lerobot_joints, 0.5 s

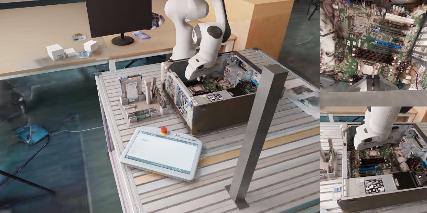R joints 16 7 13 -147 -8 139 28, 348 191 133, -19 -17 -97, 79 -61 -5, 3. Camera 1487 402 812, -74 -28 -60, -36 93 0
{"j1.pos": 16.0, "j2.pos": 7.5, "j3.pos": 13.2, "j4.pos": -146.6, "j5.pos": -7.7, "j6.pos": 139.2, "j7.pos": 28.0, "grip.pos": 3}

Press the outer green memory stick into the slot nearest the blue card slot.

{"j1.pos": 12.4, "j2.pos": -6.5, "j3.pos": 10.3, "j4.pos": -146.8, "j5.pos": -2.6, "j6.pos": 133.5, "j7.pos": -4.8, "grip.pos": 6}
